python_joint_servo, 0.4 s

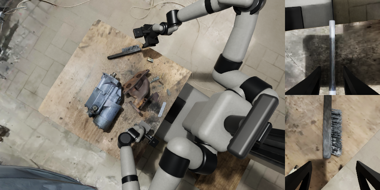R joints 39 144 42 -125 101 11 -12, 463 -181 91, 37 44 -82, 76 -65 0, 61. L joints -27 85 -60 -131 -57 -50 -57, 174 229 13, -26 2 -96, 7 100 0, 30. Camera 258 120 1021, 4 -6 -100, -83 -56 0
right.servo_j([0.679, 2.505, 0.735, -2.185, 1.767, 0.188, -0.214])
right.gripper.move(0.061)
left.servo_j([-0.478, 1.489, -1.050, -2.282, -0.988, -0.875, -0.991])
left.gripper.move(0.030)

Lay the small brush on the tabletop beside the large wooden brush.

right.servo_j([0.679, 2.503, 0.735, -2.187, 1.766, 0.188, -0.216])
right.gripper.move(0.062)
left.servo_j([-0.479, 1.489, -1.051, -2.285, -0.991, -0.868, -0.995])
left.gripper.move(0.023)
